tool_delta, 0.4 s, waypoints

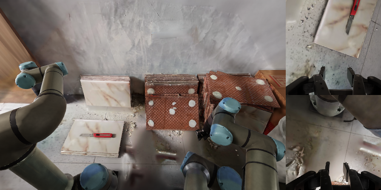R 327 758 339, -9 100 -1, -98 -9 -17, 31. L -615 712 522, 8 96 -28, 26 -29 -92, 49. Camera 930, -2 74 67, 100 3 0

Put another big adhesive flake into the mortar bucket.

R469630614508500507501 L500500500500500500499
